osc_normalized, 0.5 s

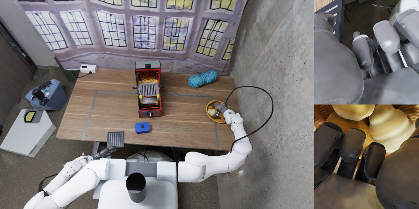R 578 -519 30, 1 0 -100, -98 22 -1, 69, tips -54 -125 238, -51 -209 238, -15 -137 142, 7 -135 145, 23 -142 130. L 245 249 4, 50 -86 -10, -10 5 -99, 37, tips -39 141 231, -38 189 233, -12 139 145, 10 140 147, 28 145 133. Camera -161 -49 1350, 52 0 -86, 4 -100 2

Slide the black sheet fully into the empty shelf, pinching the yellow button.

[0.000, 0.000, 0.000, 0.000, 0.000, 0.000, -0.52, 0.000, 0.000, 0.000, 0.000, 0.000, 0.000, 0.000, 0.000, 0.000, 0.000, 0.000, 0.000, 0.000, 0.000, 0.000, 0.081, 0.012, 0.000, 0.000, -0.005, 0.000, 0.25, 0.000, 0.000, 0.000, 0.000, 0.000, 0.000, 0.000, 0.000, 0.000, 0.000, 0.000, 0.000, 0.000, 0.000, 0.000]
